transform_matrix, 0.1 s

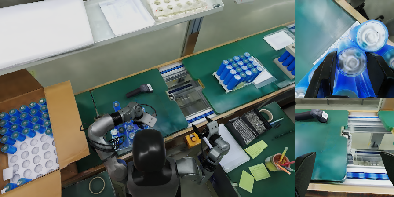R 238 -275 156, 88 38 -28, 38 -92 -3, 82. L 243 19 149, -17 -27 -95, -83 56 -1, 37. Camera -89 18 1059, 48 -2 -88, -7 -100 -1
right matrix: 0.272 0.383 0.883 0.238 0.078 -0.923 0.376 -0.275 0.959 -0.033 -0.281 0.156; gripper: 0.082
left matrix: -0.531 -0.830 -0.167 0.243 -0.784 0.557 -0.273 0.019 0.320 -0.014 -0.947 0.149; gripper: 0.037

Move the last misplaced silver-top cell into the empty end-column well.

right matrix: 0.272 0.382 0.883 0.238 0.078 -0.923 0.376 -0.275 0.959 -0.033 -0.281 0.156
left matrix: -0.521 -0.830 -0.198 0.248 -0.789 0.557 -0.259 0.018 0.325 0.022 -0.945 0.146; gripper: 0.022
